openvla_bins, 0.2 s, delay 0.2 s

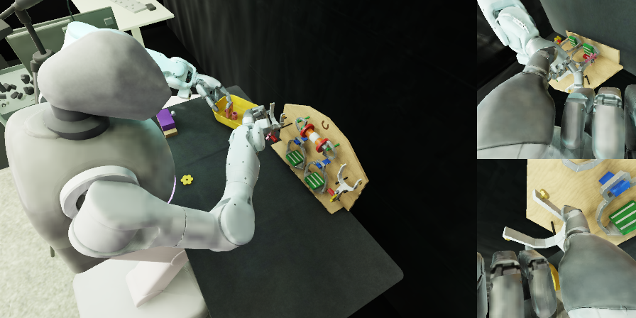R 145 -166 1062, 87 -39 31, 50 67 -55, 70, tips -59 -57 202, -58 -142 201, -27 -79 96, -7 -82 91, 12 -87 82. L -68 -201 1077, 39 92 1, 71 -30 63, 43, tips -54 69 196, -53 123 197, -26 79 97, -7 82 92, 11 86 82. Camera 926, 0 -63 -78

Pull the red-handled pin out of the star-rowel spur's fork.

126 128 126 128 128 128 72 128 128 128 128 128 128 128 128 128 128 128 128 128 128 128 128 128 128 128 128 128 119 128 128 128 128 128 128 128 128 128 128 128 128 128 128 128
